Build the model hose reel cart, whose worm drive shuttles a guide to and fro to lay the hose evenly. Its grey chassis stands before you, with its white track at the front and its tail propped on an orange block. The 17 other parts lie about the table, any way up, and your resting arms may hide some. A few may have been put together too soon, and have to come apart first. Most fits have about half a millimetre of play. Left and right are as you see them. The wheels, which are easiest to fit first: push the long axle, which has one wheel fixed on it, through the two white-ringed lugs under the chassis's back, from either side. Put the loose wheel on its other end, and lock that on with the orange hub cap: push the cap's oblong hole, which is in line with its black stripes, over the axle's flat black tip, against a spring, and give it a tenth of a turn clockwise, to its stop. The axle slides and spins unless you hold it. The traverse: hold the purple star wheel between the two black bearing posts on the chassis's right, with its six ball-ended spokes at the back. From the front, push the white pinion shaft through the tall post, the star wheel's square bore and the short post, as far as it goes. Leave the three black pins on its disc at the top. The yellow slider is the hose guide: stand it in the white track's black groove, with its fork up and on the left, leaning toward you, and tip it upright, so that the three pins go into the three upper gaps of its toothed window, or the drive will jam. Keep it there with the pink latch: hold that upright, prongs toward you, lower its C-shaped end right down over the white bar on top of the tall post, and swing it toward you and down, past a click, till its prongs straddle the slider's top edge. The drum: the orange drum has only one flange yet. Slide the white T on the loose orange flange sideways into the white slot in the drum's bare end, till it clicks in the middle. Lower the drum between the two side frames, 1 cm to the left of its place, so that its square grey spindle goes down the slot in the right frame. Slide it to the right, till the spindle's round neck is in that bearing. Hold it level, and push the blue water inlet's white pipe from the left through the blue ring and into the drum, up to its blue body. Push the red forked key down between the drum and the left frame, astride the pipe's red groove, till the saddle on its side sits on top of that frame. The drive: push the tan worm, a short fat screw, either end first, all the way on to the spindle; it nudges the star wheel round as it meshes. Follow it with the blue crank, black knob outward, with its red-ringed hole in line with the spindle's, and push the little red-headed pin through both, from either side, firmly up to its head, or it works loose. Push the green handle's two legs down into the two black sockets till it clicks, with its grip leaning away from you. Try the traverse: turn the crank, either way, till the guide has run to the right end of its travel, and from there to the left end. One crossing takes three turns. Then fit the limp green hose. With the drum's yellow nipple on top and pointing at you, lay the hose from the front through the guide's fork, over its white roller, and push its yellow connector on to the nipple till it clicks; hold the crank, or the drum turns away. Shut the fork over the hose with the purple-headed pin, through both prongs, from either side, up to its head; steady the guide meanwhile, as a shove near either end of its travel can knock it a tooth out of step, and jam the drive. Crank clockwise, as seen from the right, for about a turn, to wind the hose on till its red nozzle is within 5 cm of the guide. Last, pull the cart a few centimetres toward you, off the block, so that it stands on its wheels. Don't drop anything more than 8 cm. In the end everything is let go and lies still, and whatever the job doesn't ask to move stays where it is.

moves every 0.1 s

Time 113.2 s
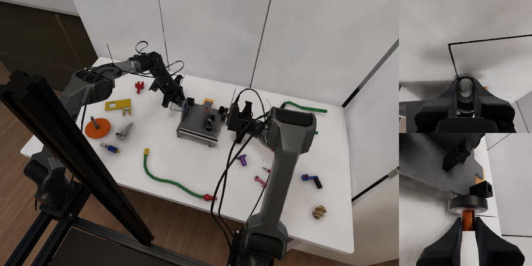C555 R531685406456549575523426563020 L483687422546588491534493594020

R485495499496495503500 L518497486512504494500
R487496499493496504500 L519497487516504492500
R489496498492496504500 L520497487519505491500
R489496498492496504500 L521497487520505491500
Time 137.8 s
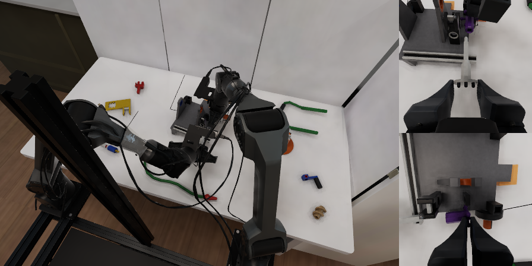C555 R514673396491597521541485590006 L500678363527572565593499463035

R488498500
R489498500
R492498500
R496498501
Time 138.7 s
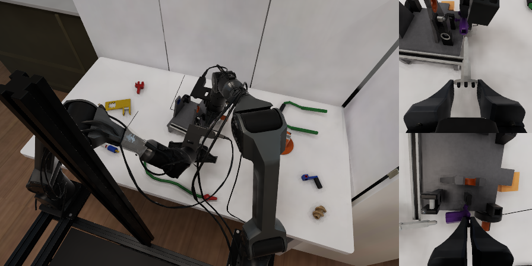C555 R511673396490597521540485590006 L500678363527572565593499463035

R495499500500506502495
R493499500499508503495
R491499499499509503495
R490499499499509503495
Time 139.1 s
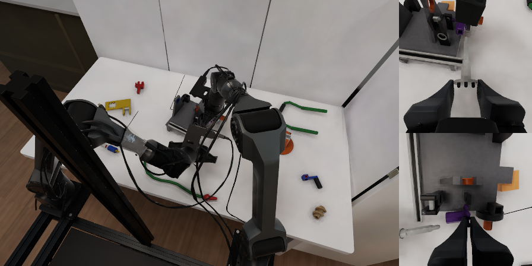C555 R510673395489597521549487586006 L500678363527572565593499463035

R492499500499506502495
R495499500
R498500500
hold
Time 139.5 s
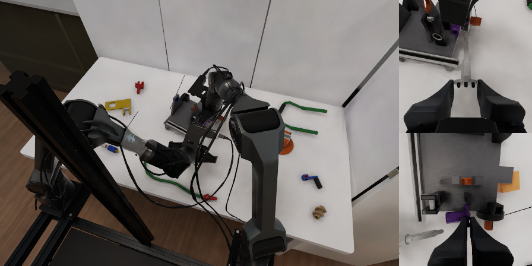C555 R508673395489597520552488585006 L500678363527572565593499463035

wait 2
L498500501
L495500503500501500490
L493500504
L491500505500502500490
L491500505499503499490
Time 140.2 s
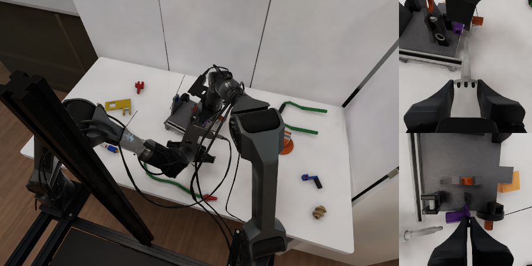C555 R508673395489597520552488585006 L498679363526571565592501461035

L492499504
L492499504499502499490
L492500504499502499490
L493500504499502499490
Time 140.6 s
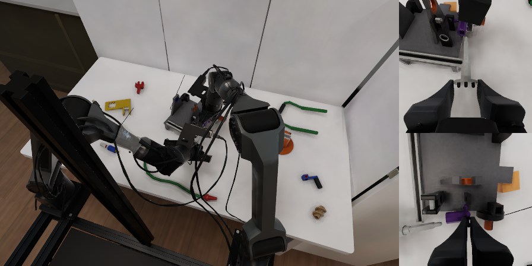C555 R508673395489597520552488585006 L495679365528571564591501459035

L492500504499502499490
L491500504500503499490
L492500503
L492500504500502499490
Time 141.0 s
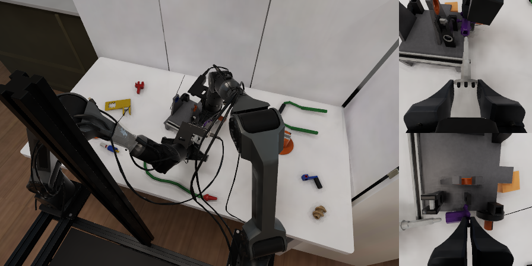C555 R508673395489597520552488585006 L493679366529571563590502456035

L491500504499502499490
L491500503
L491500503499502498490
L491501503500503498490
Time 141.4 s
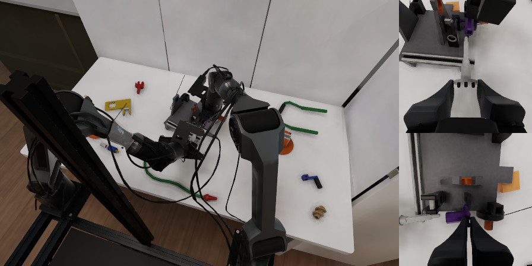C555 R508673395489597520552488585006 L491678367530572563589502454035

L492501503500503498490
L492500504499502500490
L494500502
L495500501
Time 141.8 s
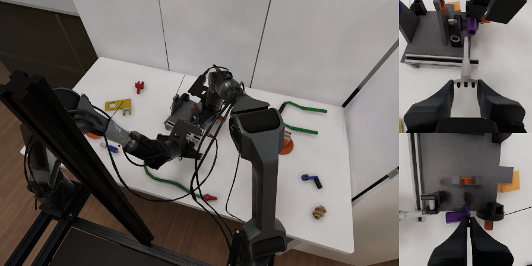C555 R508673395489597520552488585006 L489678367531572562588503452035

L497500501
L497500501
L497500501
L497500500
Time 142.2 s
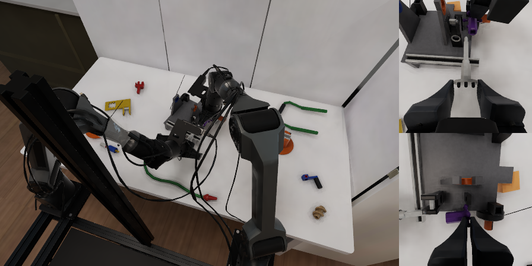C555 R508673395489597520552488585006 L489678367531572562588503452035

hold
hold
hold
hold
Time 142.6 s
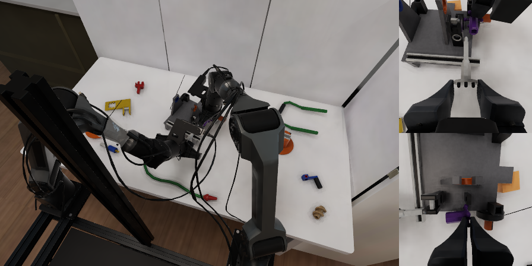C555 R508673395489597520552488585006 L489678367531573561588502452035

hold
L498500501500501499490
L495501502500502499490
L493500503500503501490
L495500502
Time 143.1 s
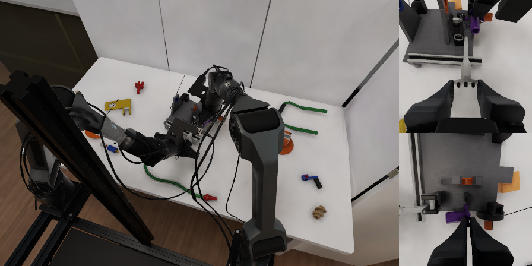C555 R508673395488597520552488585006 L487678368533573560587502450035

L497500502
hold
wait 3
L497500501
L495500502501501499490
